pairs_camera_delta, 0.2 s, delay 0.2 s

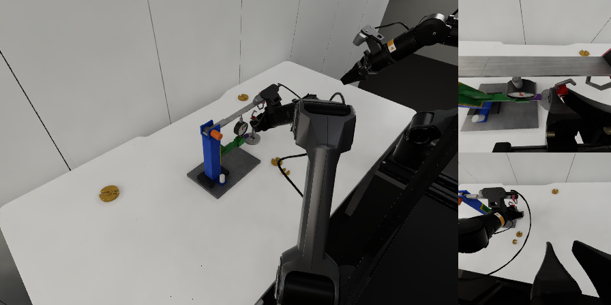R 347 -220 812, -56 31 77, 60 -49 64, 36. L 87 -101 913, -58 8 81, 68 -51 53, 17. Camera 686, 0 -72 -69

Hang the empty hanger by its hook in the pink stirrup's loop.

R: position x=+0 y=+0 z=+0 grip=+1 | L: position x=+1 y=-11 z=-2 rotation rx=+0.4 ry=-0.2 rz=+0.6 grip=-17
